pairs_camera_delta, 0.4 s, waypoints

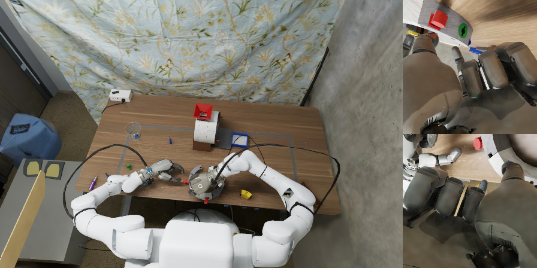R -34 287 1296, -32 14 94, 87 -35 34, 36, tips -39 -149 235, -35 -196 235, -9 -152 134, 12 -153 130, 32 -157 124. L -111 232 1344, 72 52 45, 38 -85 38, 28, tips -54 149 227, -53 187 228, -23 155 127, -2 156 126, 18 164 119. Camera 1329, 1 -54 -84

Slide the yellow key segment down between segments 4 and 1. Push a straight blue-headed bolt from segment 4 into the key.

R: position x=+56 y=+4 z=-3 rotation rx=-10.8 ry=+5.2 rz=+22.8 grip=+3 thumb thumb_x=+0 thumb_y=+0 thumb_z=+0 index index_x=+0 index_y=+0 index_z=+0 middle middle_x=+0 middle_y=+0 middle_z=+0 | L: position x=-32 y=-68 z=+25 rotation rx=-0.5 ry=-9.9 rz=-23.0 grip=+3 thumb thumb_x=+0 thumb_y=+0 thumb_z=+0 index index_x=+0 index_y=+0 index_z=+0 middle middle_x=+0 middle_y=+0 middle_z=+0
